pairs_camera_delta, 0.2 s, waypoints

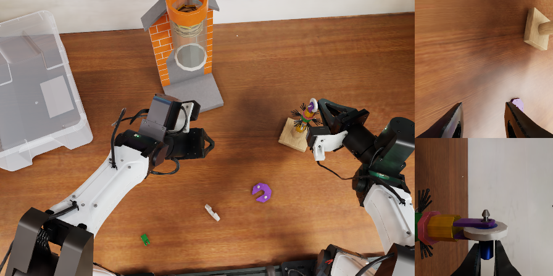R 266 -74 786, -48 -70 53, -3 -60 -80, 10. L -6 17 832, 60 4 80, 80 -8 -59, 33. Camera 893, 0 -37 -93

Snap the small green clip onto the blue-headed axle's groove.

R: position x=+0 y=+0 z=-1 rotation rx=-0.1 ry=+0.4 rz=+0.7 grip=-10 | L: position x=-30 y=+22 z=+2 rotation rx=-2.9 ry=-2.6 rz=-2.5 grip=-1
